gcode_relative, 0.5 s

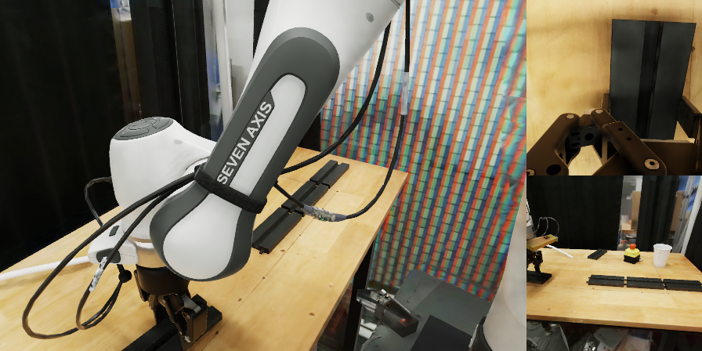R 424 253 19, 0 1 -100, -100 -1 0, 64. Camera 66 455 508, 57 -67 -47, -76 -65 0

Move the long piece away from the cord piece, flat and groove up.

G91 G1 X0.2 Y0.2 Z-6.8 A0.0 B0.0 C0.0 S48.8
